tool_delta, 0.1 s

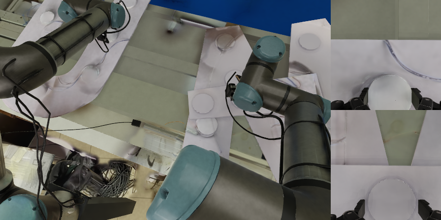R 219 831 361, 0 100 1, -100 0 -6, 87. L -336 855 709, 0 100 -1, -37 -1 -93, 72. Camera 870, -9 93 36, 100 9 0

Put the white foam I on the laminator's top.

R501500505 L500500500500500500488
